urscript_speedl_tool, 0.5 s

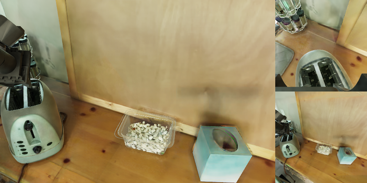R -363 330 496, -10 69 72, 99 4 10, 50. Camera 540, 2 56 83, 100 -4 0

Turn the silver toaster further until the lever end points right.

speedl(in_tool([0.001, 0.004, 0.002, -0.40, -0.10, 0.52]), a=5)
rq_move(5)
